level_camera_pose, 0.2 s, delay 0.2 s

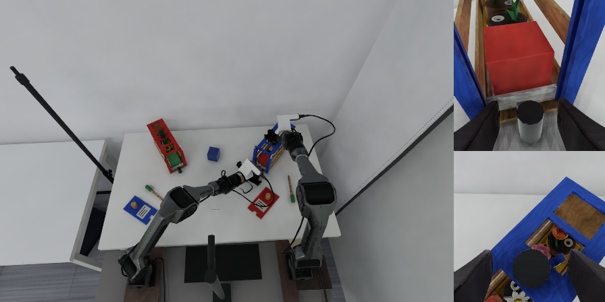R 212 869 678, -6 71 71, 100 0 8, 60. L 129 1007 575, 69 41 59, 64 0 -76, 46. Camera 1032, -2 83 56, 100 2 0
R553717419494571571600500508060 L532752394569541559564500424046

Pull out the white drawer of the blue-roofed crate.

R553717419494570571600500508020 L532752394569542559564500424001
